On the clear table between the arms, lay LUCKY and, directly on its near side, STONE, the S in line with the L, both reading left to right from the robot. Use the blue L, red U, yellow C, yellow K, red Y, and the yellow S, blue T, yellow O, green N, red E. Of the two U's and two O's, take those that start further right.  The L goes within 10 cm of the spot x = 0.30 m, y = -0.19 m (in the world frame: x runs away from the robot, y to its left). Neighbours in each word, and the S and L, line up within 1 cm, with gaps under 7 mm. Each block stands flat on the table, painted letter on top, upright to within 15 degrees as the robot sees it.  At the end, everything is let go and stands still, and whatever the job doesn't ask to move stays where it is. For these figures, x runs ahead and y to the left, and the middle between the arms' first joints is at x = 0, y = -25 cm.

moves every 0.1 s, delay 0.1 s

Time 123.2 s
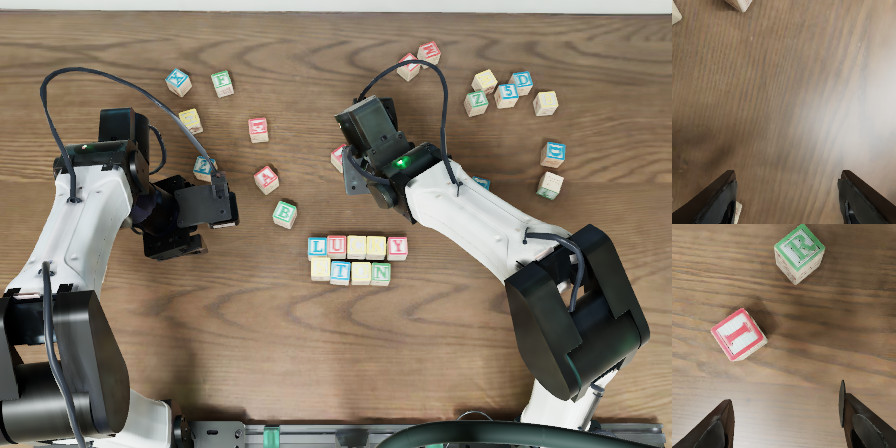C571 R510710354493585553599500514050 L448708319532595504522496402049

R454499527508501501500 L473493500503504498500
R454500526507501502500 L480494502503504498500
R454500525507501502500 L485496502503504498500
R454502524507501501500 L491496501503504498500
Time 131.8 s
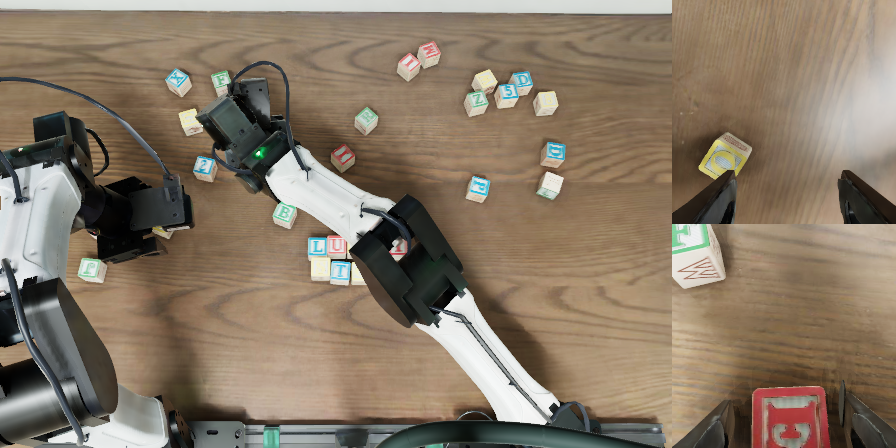C571 R467727375491572568599499514050 L437706318533594505520499402049

R500499501499500500478
R500499501500500500485
R500500500500500500493
R499496501500500501494
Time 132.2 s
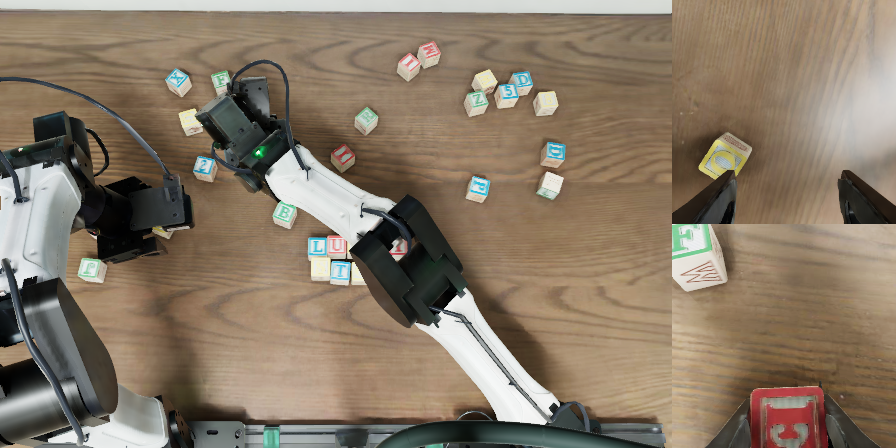C571 R467726375491572568599499514030 L437706318533594505520499402049

R499490501501500501494
R498480502502500502504
R498469503503500503500
R498458503504500504500
R497447504505500506500
R502440498505499506500
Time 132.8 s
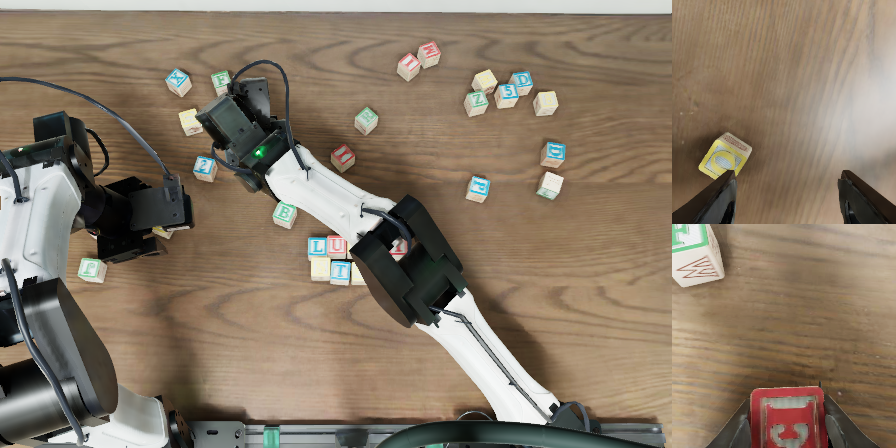C571 R467726375492573568599499514030 L437706318533594505520499402049

R508435492505498506500
R517443482504494505500
R523458475503491504500
R528475468501486501500
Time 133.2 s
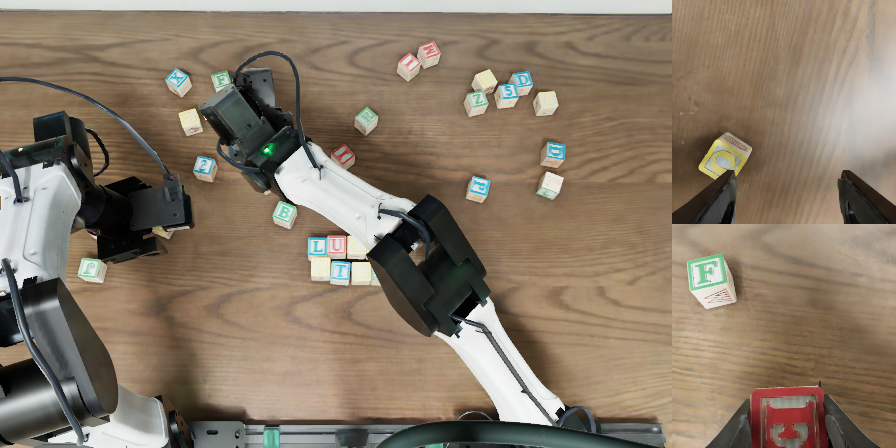C571 R470714372487570571599501516030 L437706318533594505520499402049

R529485465499482500500
R531486466499479499500
R530484467500477500500
R528482467501476500500
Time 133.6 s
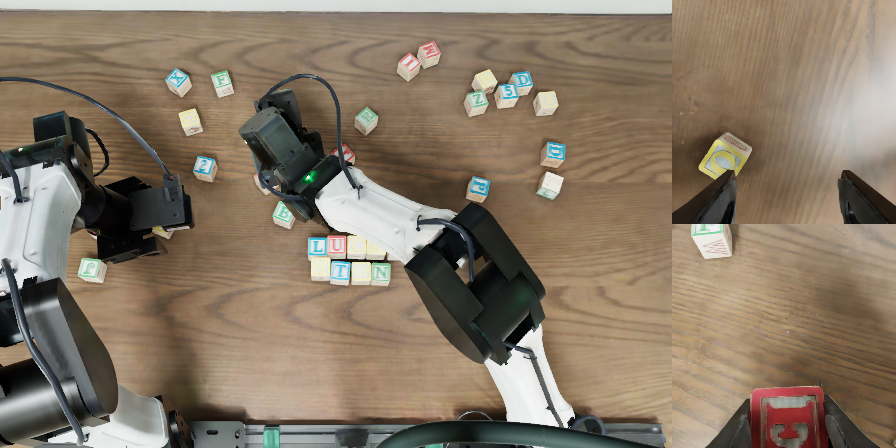C571 R481713360476571567594500534030 L437706318533594505520499402049

R526483465500475500500
R526485464500474500500
R526486464501473501500
R525486463501473502500
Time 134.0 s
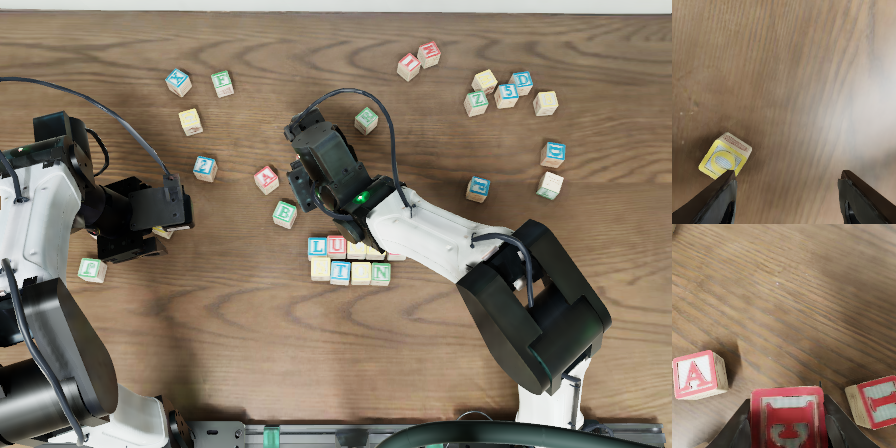C571 R490712352466572561586498551030 L437706318533594505520499402049

R524486461501473502500
R523487460502472502500
R523487460503472502500
R523488460503472503500
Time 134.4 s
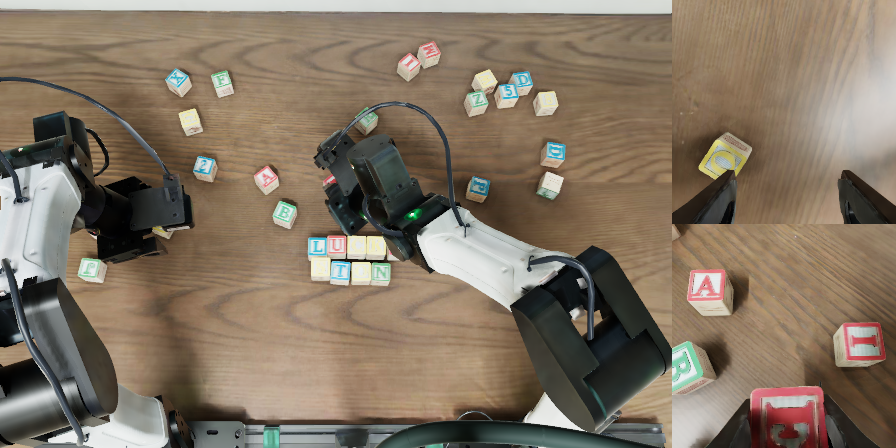C571 R502711340453573550570497571030 L437706318533594505520499402049

R523488459503471503500
R523490457502471502500
R523491456502471502500
R522491456503471503500
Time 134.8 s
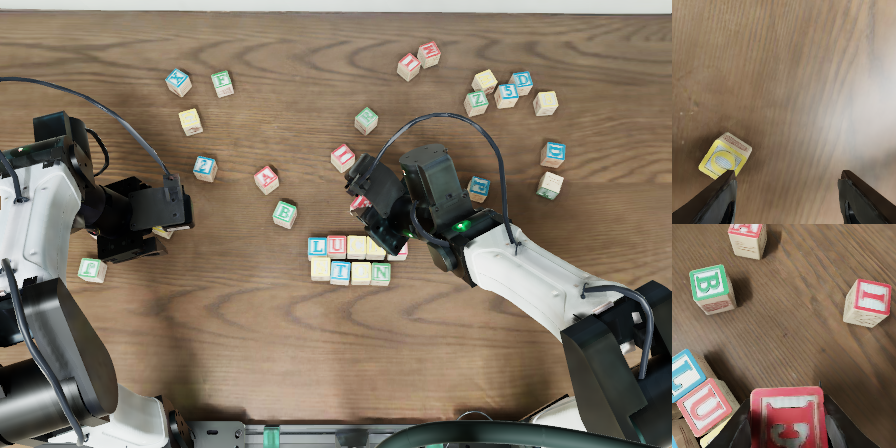C571 R510710332445574539554496584030 L437706318533594505520499402049

R522491456504471504500
R521491457504471505500
R518491460505473506500
R512491467505477506500
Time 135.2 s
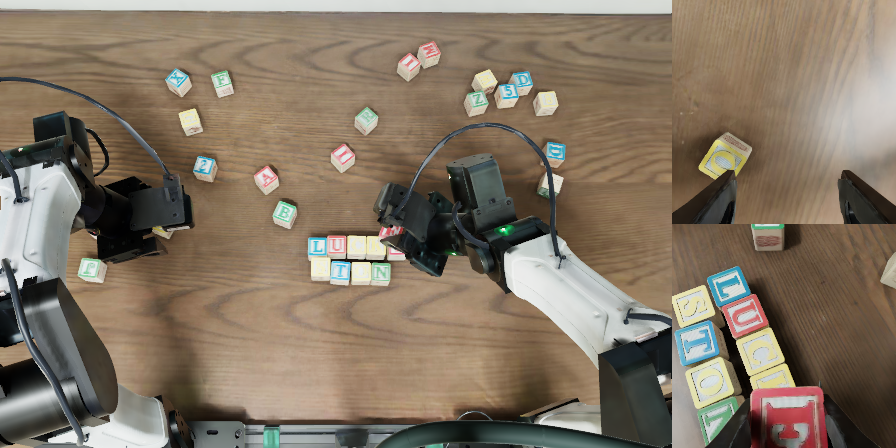C571 R520710321439575524534497594030 L437706318533594505520499402049

R507495472505480506500
R505498475505482506500
R505501477503484506500
R504501479502487506500
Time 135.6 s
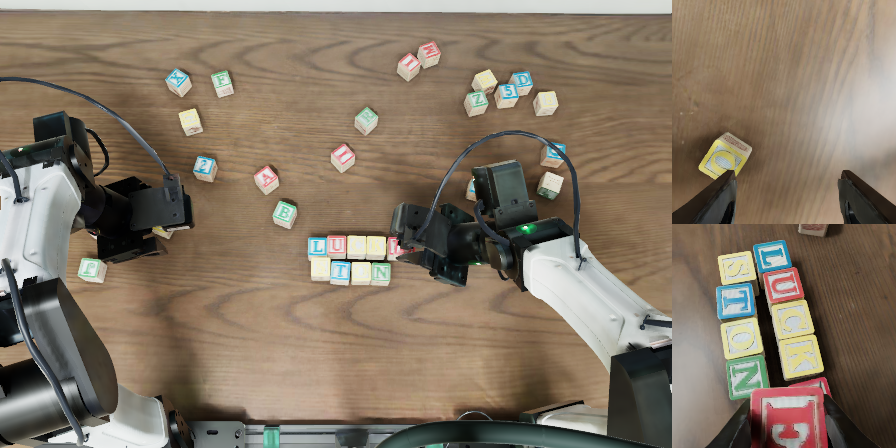C571 R525710315434574515515494599030 L437706318533594505520499402049

R501503483501489506500
R500506484499490505500
R500509483498491505500
R499506486498492505500
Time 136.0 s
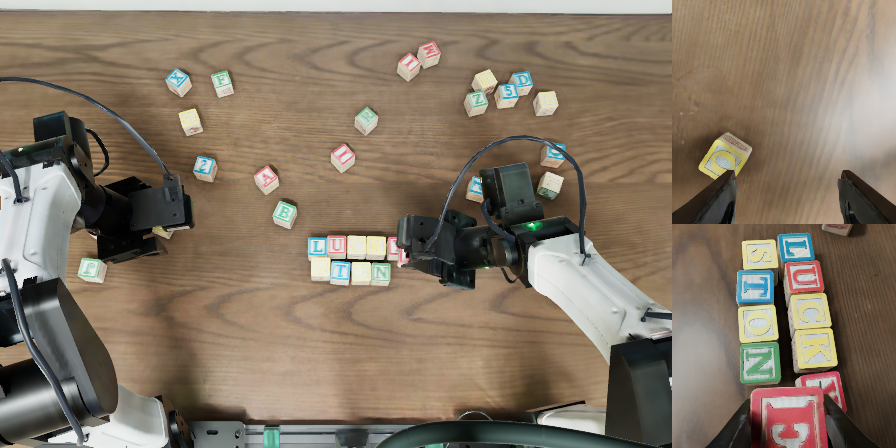C571 R526711313433573511506491599030 L437706318533594505520499402049

R499504488499493505500
R498504489498494505500
R498501491498496505500
R497499491498498505500
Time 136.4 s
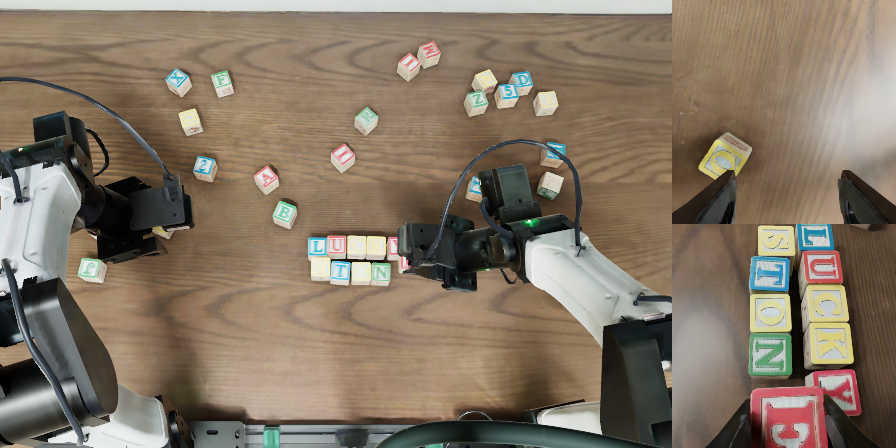C571 R526714312433574507500491600030 L437706318533594505520499402049

R497496492498499505500
R497496492498499505500
R497496492498499505500
R497496492498499505500
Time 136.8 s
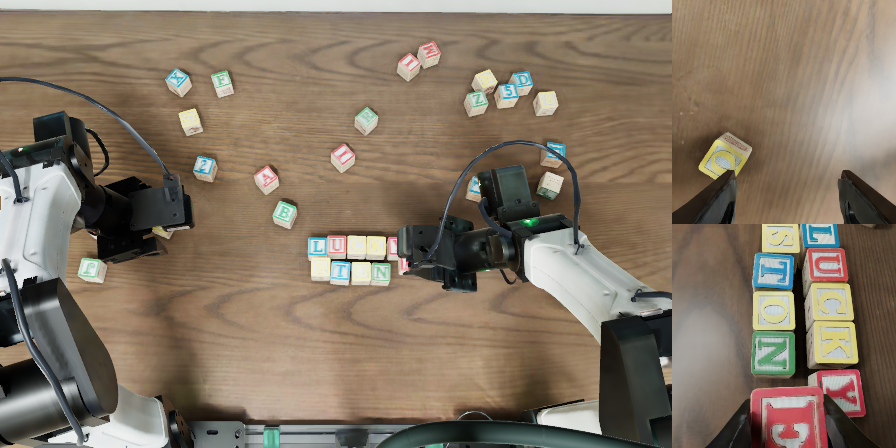C571 R526715312433574506499491600030 L437706318533594505520499402049

R498496493498500505500
R499498493498500503500
R500498495
R500498498
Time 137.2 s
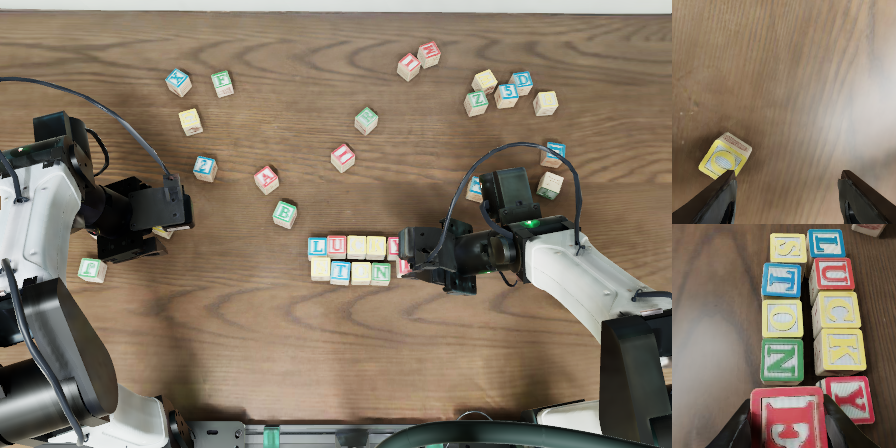C571 R526714310430571504499493600030 L437706318533594505520499402049

R500498500
hold
hold
hold
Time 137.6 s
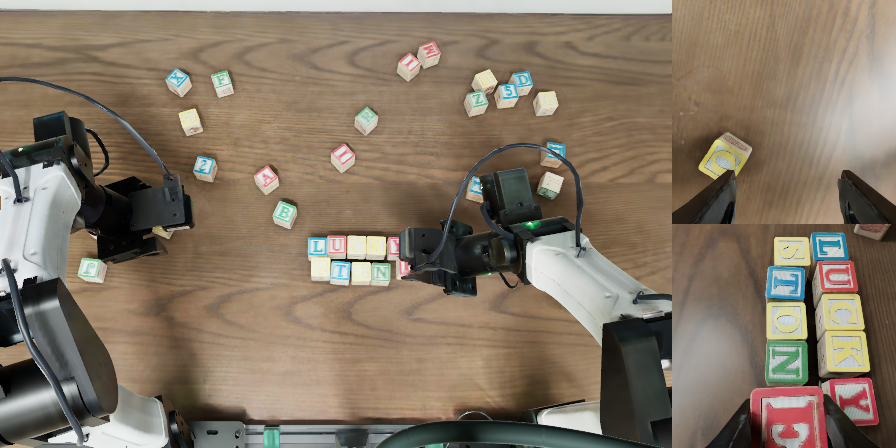C571 R526714310429571504499493600030 L437706318533594505520499402049

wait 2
R501504501499500500500
R501508501498500500500
R501515501496500499500
R501522501495500499500
R500519501496500499500
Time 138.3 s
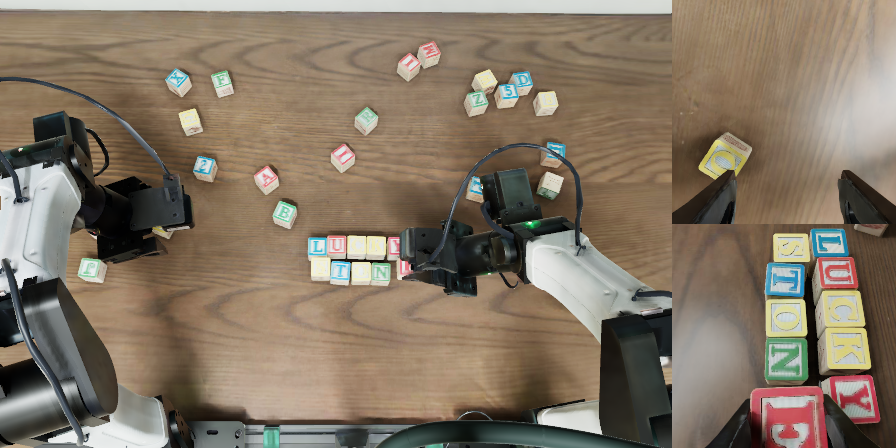C571 R526715310430571503499495600030 L437706318533594505520499402049

R499518501496500499500
R498517501496500500500
R498518500496500499500
R498514500497500499500
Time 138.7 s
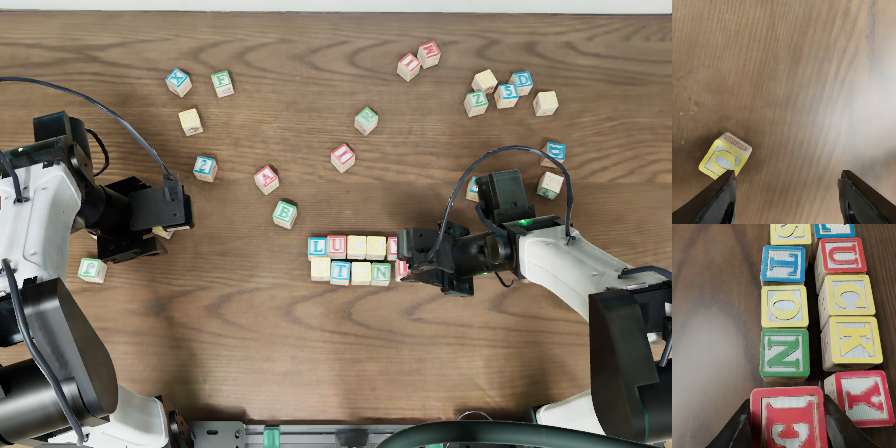C571 R526720310430571501499497600030 L437706318533594505520499402049

R497512499497500500500
R497514500496500500500
R496515499496500500500
R496514499496500500500
